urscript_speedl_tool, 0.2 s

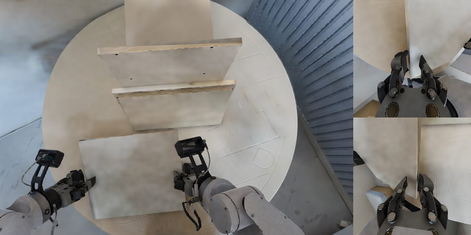R -1 800 -46, -49 84 24, 87 45 22, 27. L -259 800 -66, 44 84 33, 89 -44 -6, 27. Camera 896, -1 99 14, 100 1 0

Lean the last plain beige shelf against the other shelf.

speedl(in_tool([0.071, 0.076, -0.096, -0.03, 0.66, -0.26]), a=5) # right
rq_move(210) # right
speedl(in_tool([0.088, 0.125, 0.019, -0.05, 0.55, 0.41]), a=5) # left
rq_move(209) # left
